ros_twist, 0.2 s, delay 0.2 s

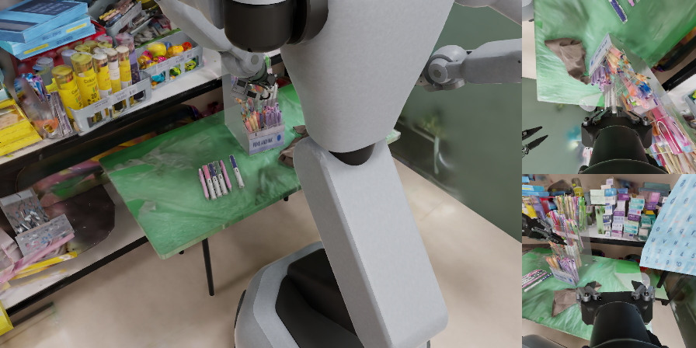R 313 -328 208, 81 22 -55, 28 -96 4, 90. L 444 -85 214, 48 -53 -70, 82 56 13, 12. Camera -542 531 968, 61 -37 -70, -52 -86 0

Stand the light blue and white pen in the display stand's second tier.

right_twist: {linear: {x: 0.000, y: 0.000, z: 0.000}, angular: {x: 0.00, y: 0.00, z: 0.00}}
right_gripper: {position: 0.090}
left_twist: {linear: {x: -0.002, y: 0.000, z: -0.001}, angular: {x: 0.03, y: 0.02, z: -0.01}}
left_gripper: {position: 0.024}
